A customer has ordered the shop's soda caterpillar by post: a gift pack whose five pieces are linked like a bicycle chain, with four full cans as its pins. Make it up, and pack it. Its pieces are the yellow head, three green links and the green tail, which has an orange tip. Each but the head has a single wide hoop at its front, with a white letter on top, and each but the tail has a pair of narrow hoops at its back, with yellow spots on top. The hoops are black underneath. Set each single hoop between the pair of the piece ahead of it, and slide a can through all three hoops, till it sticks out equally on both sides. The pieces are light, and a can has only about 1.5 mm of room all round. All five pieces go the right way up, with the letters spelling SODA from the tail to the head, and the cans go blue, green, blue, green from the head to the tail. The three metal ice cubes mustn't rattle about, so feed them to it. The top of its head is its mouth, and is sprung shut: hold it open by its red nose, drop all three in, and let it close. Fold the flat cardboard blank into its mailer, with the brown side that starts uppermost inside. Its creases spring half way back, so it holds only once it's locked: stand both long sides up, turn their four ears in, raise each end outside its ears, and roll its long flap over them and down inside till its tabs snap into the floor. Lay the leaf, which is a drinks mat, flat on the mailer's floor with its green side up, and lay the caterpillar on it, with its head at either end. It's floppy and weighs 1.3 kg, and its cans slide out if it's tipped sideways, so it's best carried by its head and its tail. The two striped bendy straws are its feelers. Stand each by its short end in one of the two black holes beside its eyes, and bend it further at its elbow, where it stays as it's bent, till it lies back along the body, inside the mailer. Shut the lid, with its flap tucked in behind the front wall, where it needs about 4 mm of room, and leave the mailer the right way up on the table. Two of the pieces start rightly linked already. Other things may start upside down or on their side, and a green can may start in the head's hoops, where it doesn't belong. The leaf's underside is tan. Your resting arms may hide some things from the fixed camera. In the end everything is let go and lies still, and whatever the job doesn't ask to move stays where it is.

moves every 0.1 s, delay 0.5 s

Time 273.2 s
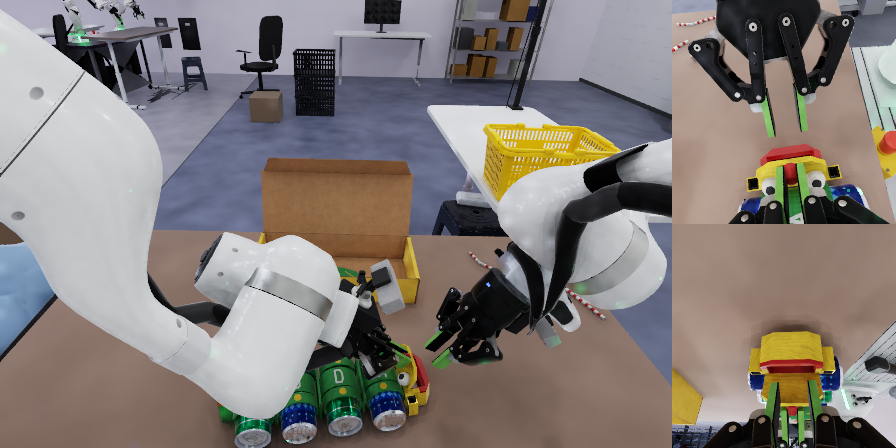C533 R543630353446584493518503402033e603512260 L528631349574566510513500401013e417514294

R552505549501485493500
R551509548500484493500
R549511548500484494500
R543513540499487495500
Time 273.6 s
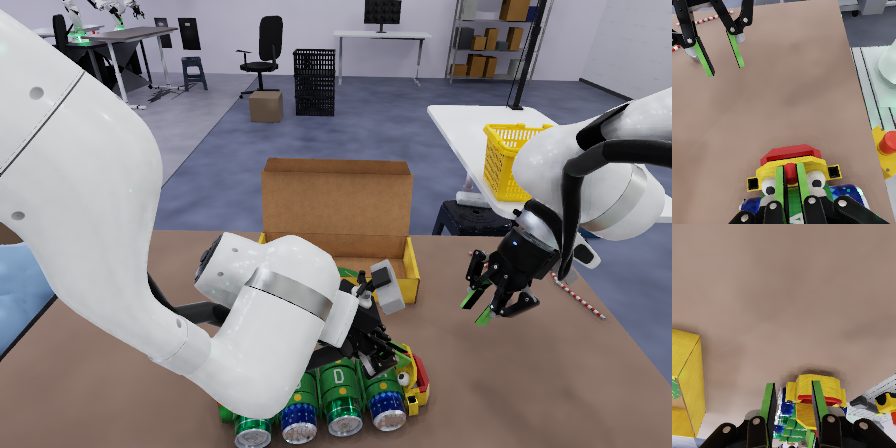C533 R567628376460591487542506409037e602511280 L528631349574566510513500401013e417514294

R537513534500489496500
R518505516500494497500
R505500505
R500499497
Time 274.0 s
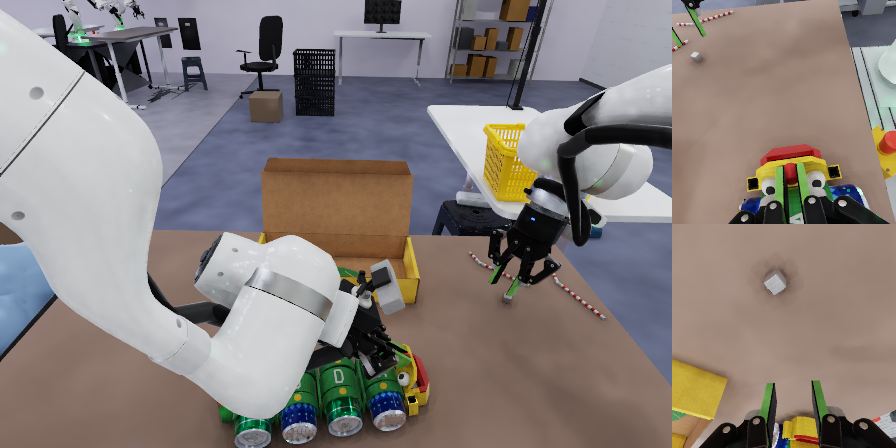C533 R588631396472594481562503421037e604514300 L528631349574566510513500401013e417514294

hold
R502501499
R502501500
R502501500
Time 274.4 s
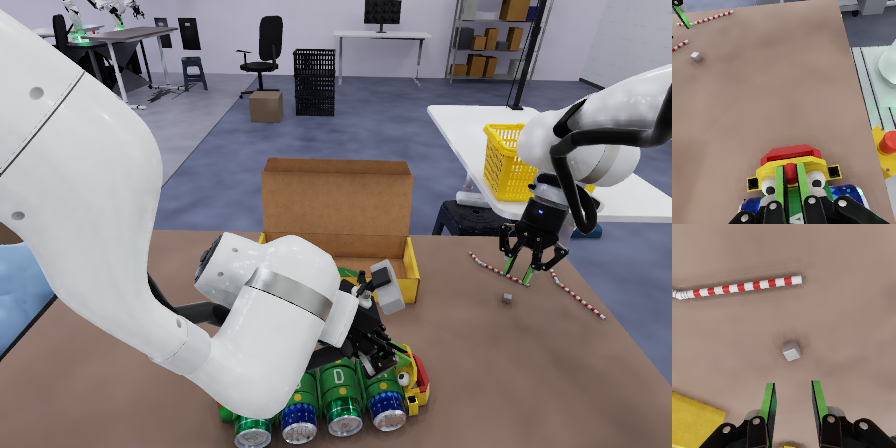C533 R597635405477595479569501427037e605519311 L528631349574566510513500401013e417514294

R502501500
R502501500
R502501500
hold
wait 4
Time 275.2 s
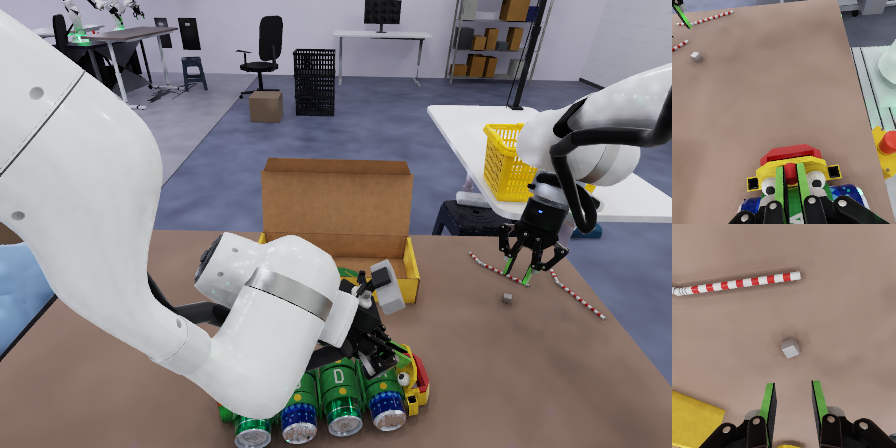C533 R597634404478595479569500427037e605519311 L528631349574566510513500401013e417514294

R500506502500490500500
R500512504500479500500
R499516506499476500500
R500514506499477500500
R500516501499487500500
R498521498500497500500
R499521496
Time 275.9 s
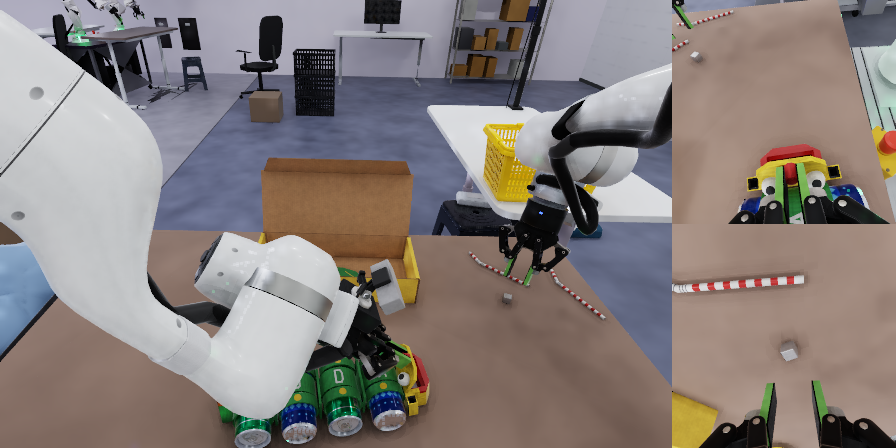C533 R597636404480595477576500435037e605519312 L528631349574566510513500401013e417514294

R498517497
R498508498
R498505499
R499502499
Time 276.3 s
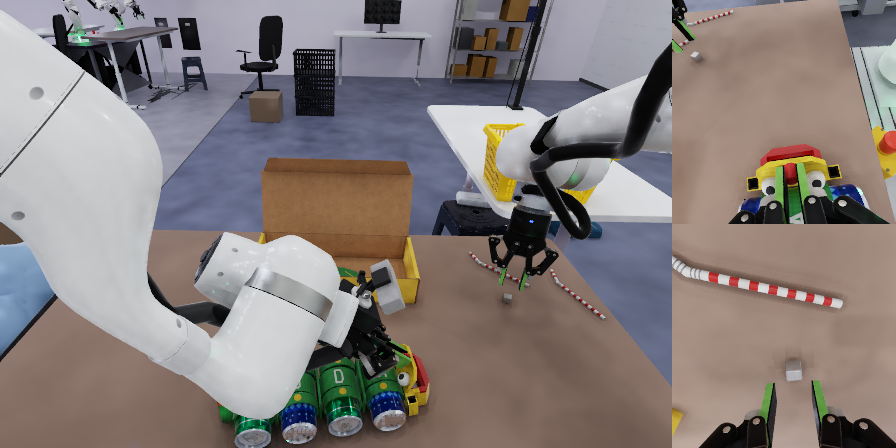C533 R597643406487595472590499456037e605523319 L528631349574566510513500401013e417514294

hold
R499500500500500501463
R499500500500500501463
R500500500500500500466
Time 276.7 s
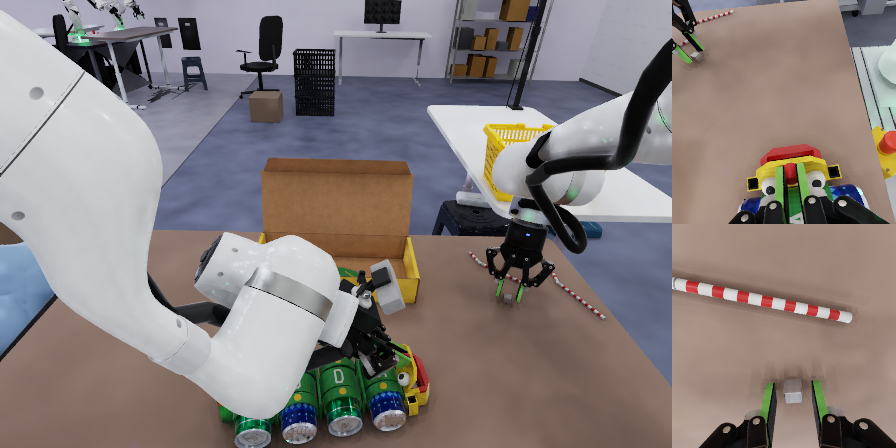C533 R597649405487595472589500455037e604524321 L528631349574566510513500401013e417514294

R500500500500500500476
R500500500500500500484
R500500500500500500484
R500488500500500500484
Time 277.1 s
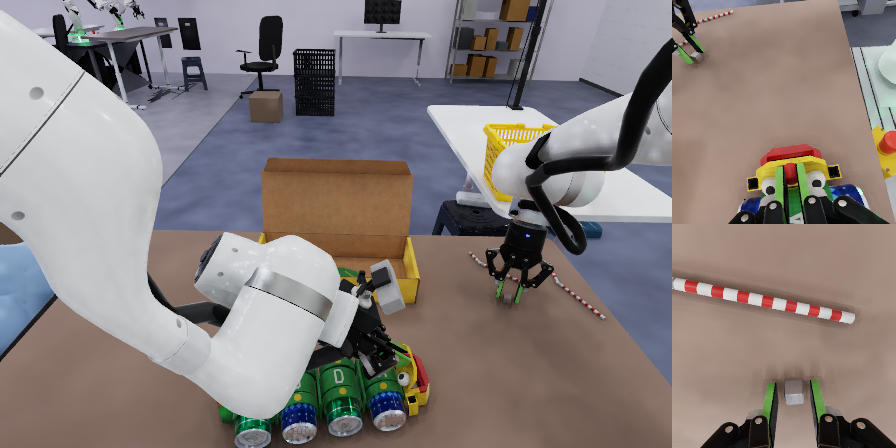C533 R597649405486595472589500455029e604524321 L528631349574566510513500401013e417514294

R500476500
R486463485500507501490
R472461472500514503490
R458473458500519505490
R454484456500522505490
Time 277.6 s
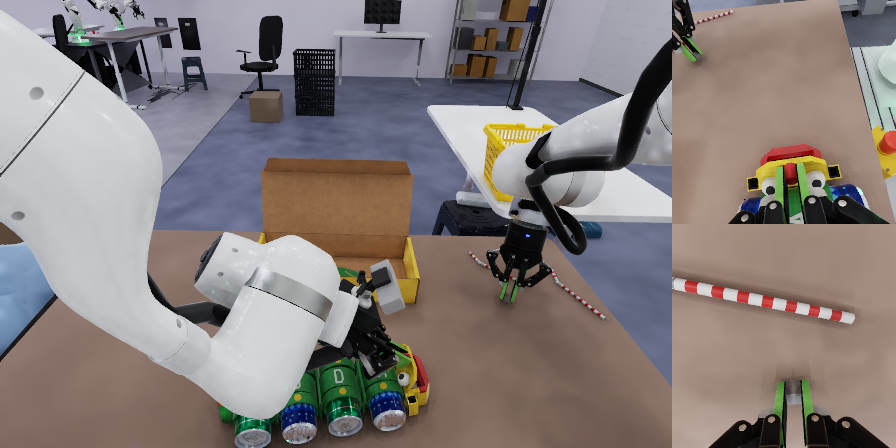C533 R597649405486595473589500455016e604523319 L528631349574566510513500401013e417514294

R453495454499522505490
R452496454499522505490
R452496455498523506490
R453497455497523507490
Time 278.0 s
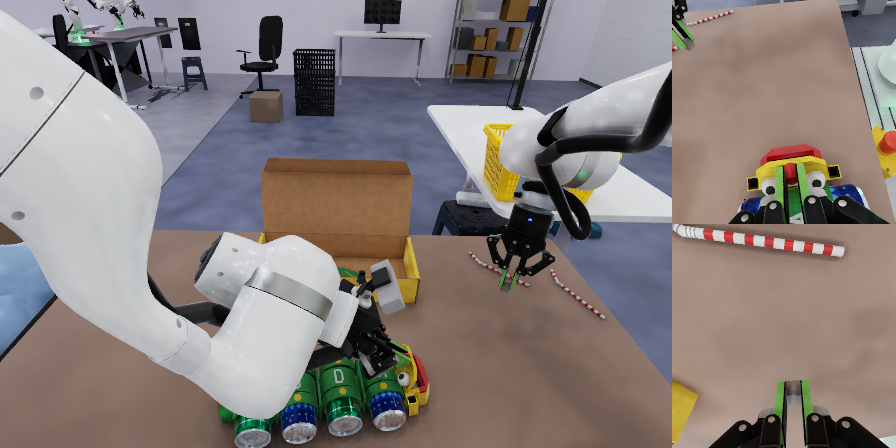C533 R587634396478594475580503440016e603517307 L528631349574566510513500401013e417514294

R453499455496522508490
R453500455495521508490
R453500456495520508490
R454501458494519507490
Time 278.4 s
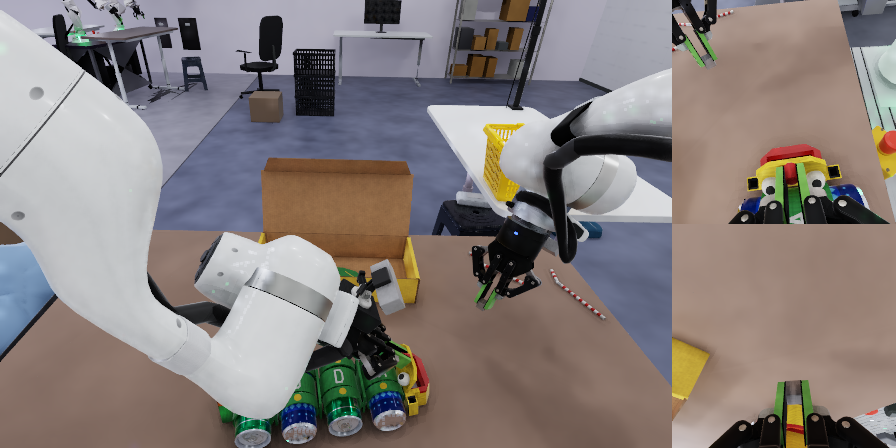C533 R569632380465592481559506420016e602512289 L528631349574566510513500401013e417514294

R464505470496514505490
R472509480497509503490
R482511493499504502490
R487512497
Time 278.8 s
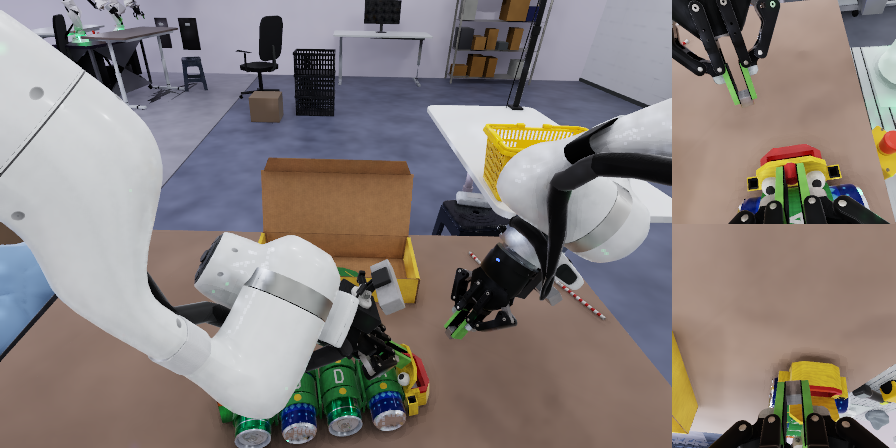C533 R550631362450586488530504405016e602511271 L528631349574566510513500401013e417514294

R494508501
R498502501
R500499500
R500499499
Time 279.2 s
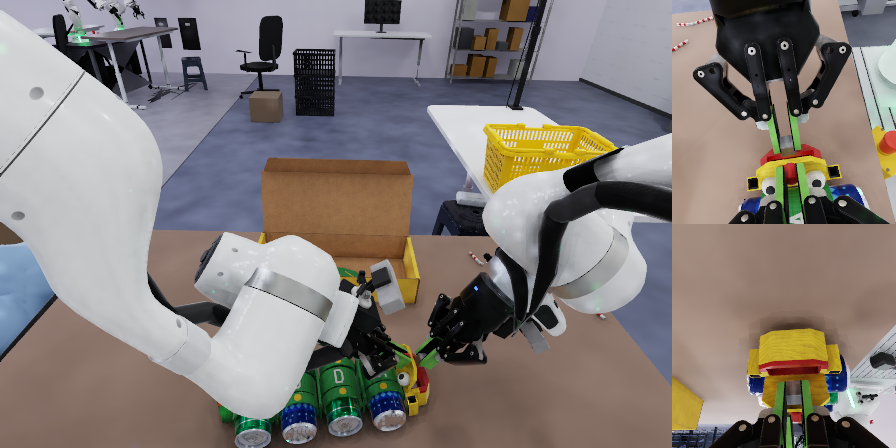C533 R536633350443582493513500401016e602512263 L528631349574566510513500401013e417514294

hold
hold
hold
R500499499500500500514
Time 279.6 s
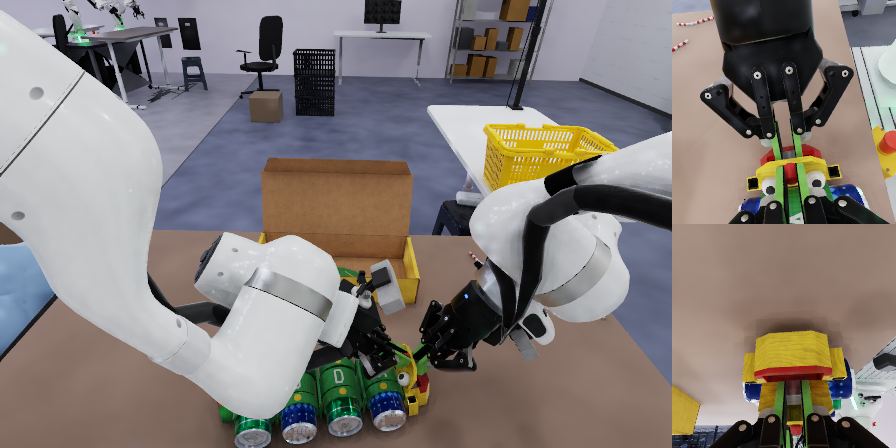C533 R533636350443582493512500401016e601511266 L528631349574566510513500401013e417514294

R500500499500500500511
R500500499500501500511
hold
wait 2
R509491501
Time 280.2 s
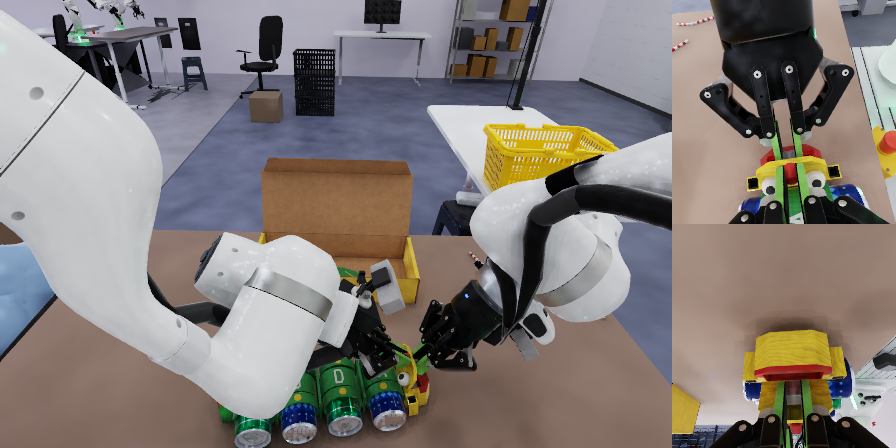C533 R533636350443582493512500401020e601511266 L528631349574566510513500401013e417514294

R518482502
R541475504499499502540 L503501500498500509490
R557476505499499504540 L502503500497501513490
R541488504499499503540 L506501500498500515490
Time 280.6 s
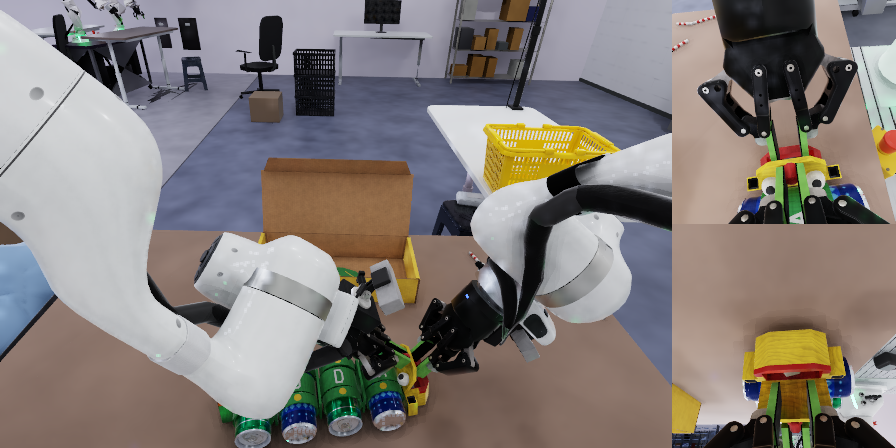C533 R533636350443582493512500401027e602511265 L528631349574566510513500401013e417514294

R541496503499499502540 L506501501499500512490
R522502501499499500539 L505501500499499512490
R545498506499500503529 L506500501498500511490
R526498503500499502520 L504501500499500512490
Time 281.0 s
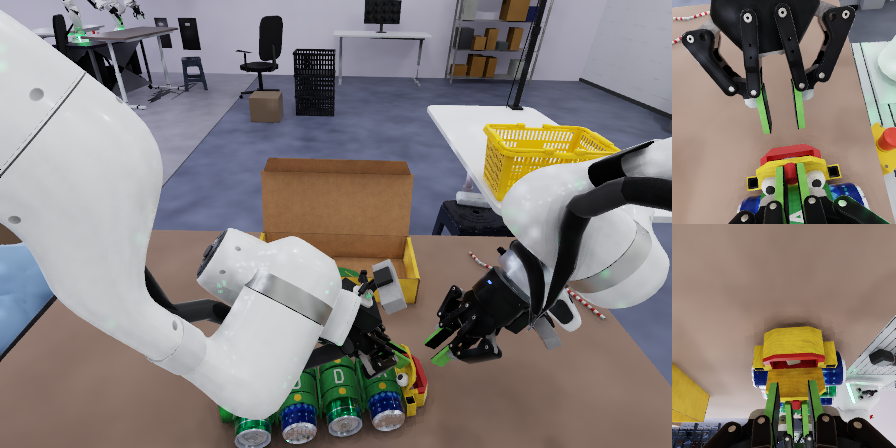C533 R544628351441581494511501401035e604513258 L528631349571570509512500401013e417514294

R533498504499499502511 L505500499498500513490
R515499502 L503501500499499512490
R529498504499500502500 L504501501498500516490
R519499502 L506503502498500519490
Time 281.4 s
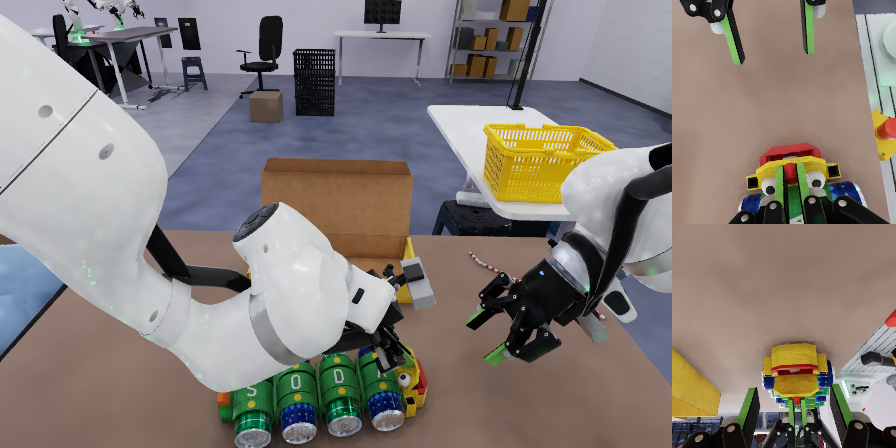C533 R559626353439579493511500401072e605513255 L530632349558581507512500401013e418515295

R512500500 L507504502497500523490
L508505502497500522514
L507504502497499522514
R502500501 L506505502497499522514
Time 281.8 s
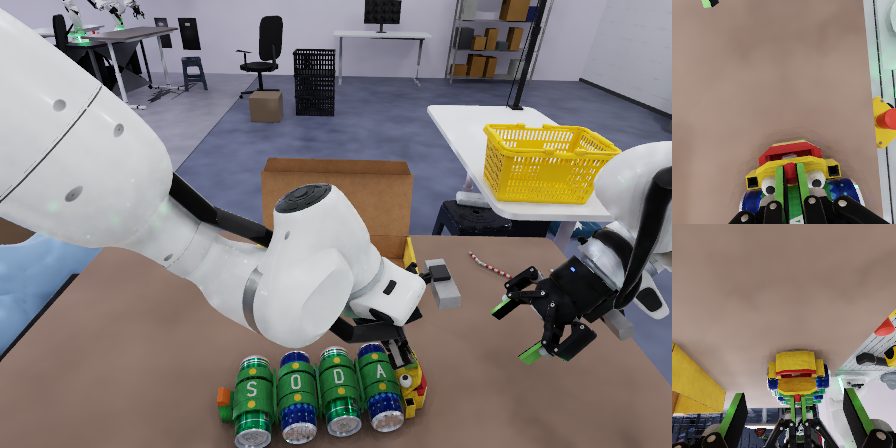C533 R570625354437577493511500401088e605513257 L531632349543590506512500401013e418515297

L511502503498500520506
L510499502499500511500
L507497501
L501483501
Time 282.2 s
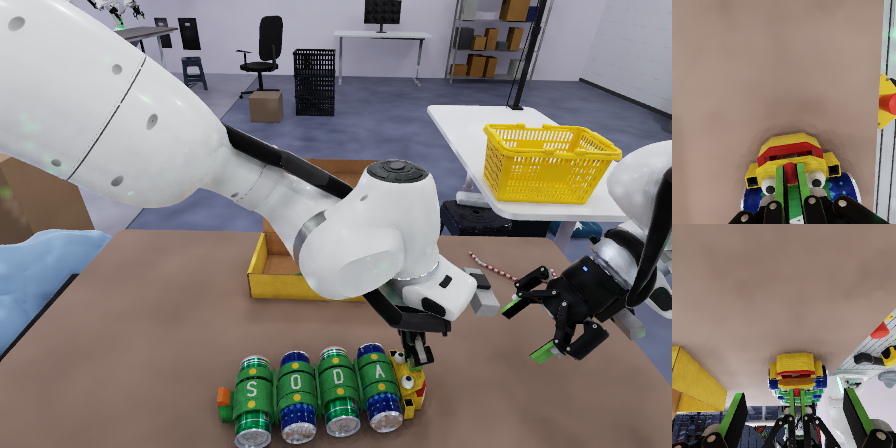C533 R573625355436577492512500401088e605513258 L532635349508600501512500401022e426521307

L501471499
L490468496501485503500
L476474493503470506500
L469483493505464507514
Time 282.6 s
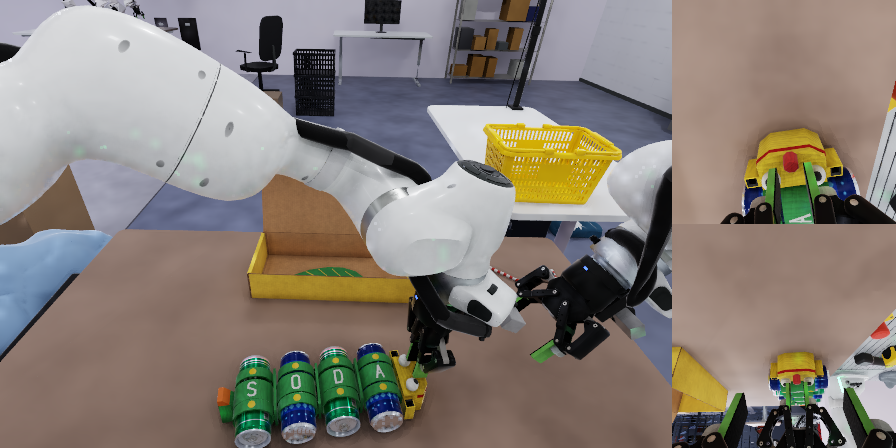C533 R574625355436577492511500401088e605513258 L534636350490599500512501401027e434527313

L470486492507462506514
L468489492508462506511
L468491492509462505500
L468492492509462504500
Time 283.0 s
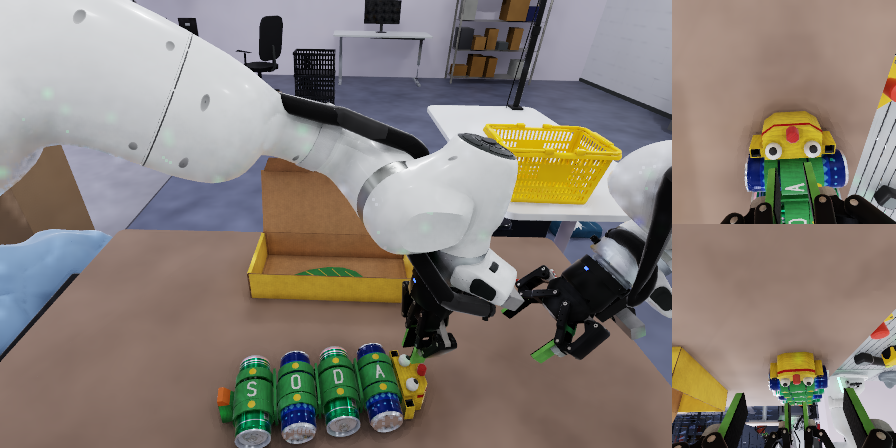C533 R574625355436577492512500401088e605513258 L530627350487599500528504404027e431524310

L468493492510462503500
L468495492511462501500
L467496491511462500500
R488498499498498492500 L467497492511462498500
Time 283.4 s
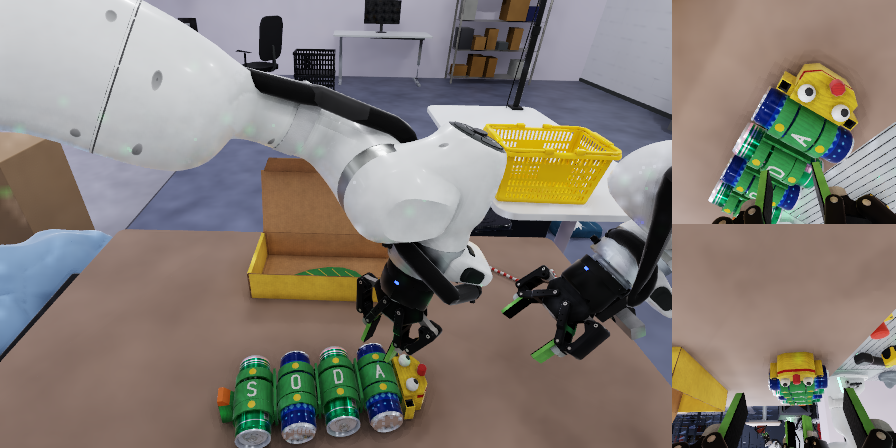C533 R574625355436576492512500401088e605513258 L513622347475597501579521442042e425519302

R476495497495497484500 L467498493511462497500
R455492495493496473500 L468500493511462495500
R446493493494497468500 L468500492510463494500
R439501493501499468500 L469500493509463493500
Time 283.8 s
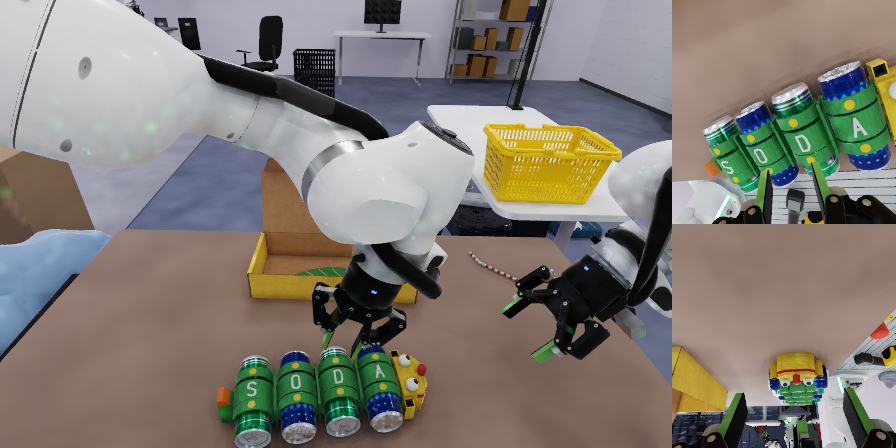C533 R574625355436576492512500401088e605513258 L500621346471596501595529491042e419515294

R435506495508500471500 L469500493509462492500
R446515496514501478500 L470501493508462491500e469503465
R456517498515501483500 L470502492507463490500e468506463
R480511501509501493500 L471503493505463489500
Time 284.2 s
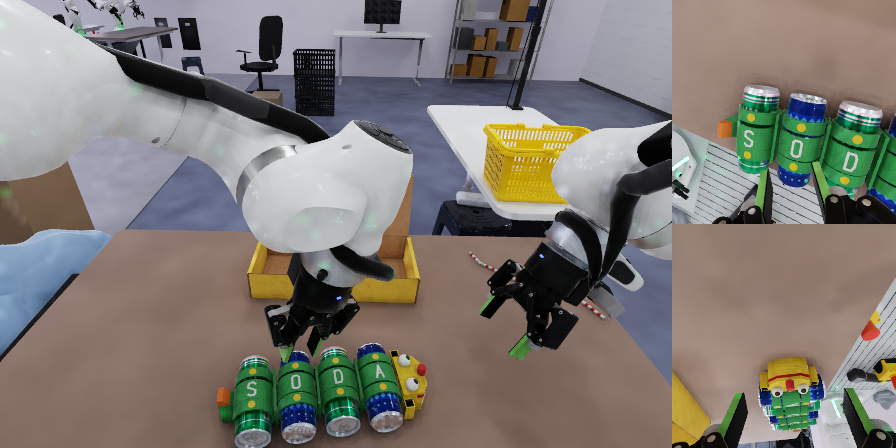C533 R562623353459590483515489402088e602513256 L485621343473596500584523550042e409512282

R495504501503500498500 L471503494504463489500
R503498504 L475502495503468490500
L480501495502474491500
R497499498 L493499497501487495500
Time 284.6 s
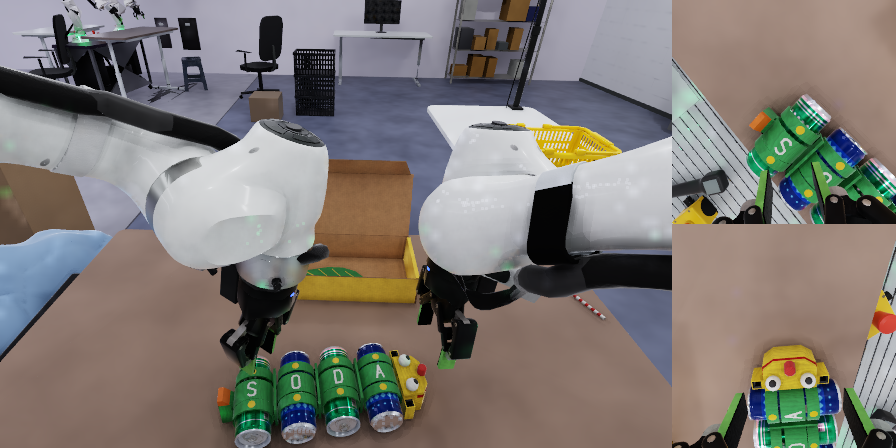C533 R536627350498600498512498401088e594513257 L468622341485599500537506593042e397513264

R498499498 L501497500500498498500
R499500498 L507496502
L505497501
L503497501
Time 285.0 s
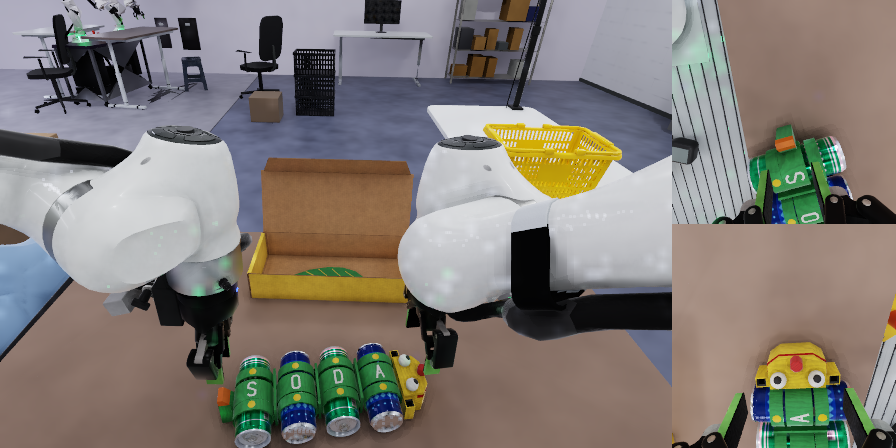C533 R535628351500600500513500401088e593513257 L457623339496600500494500600042e388517252

L504497501
L504497501
L504497501
L504497501
